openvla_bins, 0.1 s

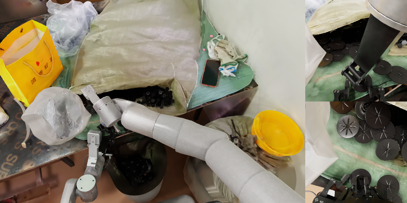R -188 100 910, -20 26 94, 78 -54 32, 15. L -196 127 914, 8 -64 76, 100 10 -2, 39. Camera 876, 0 -50 -87

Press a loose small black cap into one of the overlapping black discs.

128 129 130 128 128 128 0 128 127 127 129 128 128 142
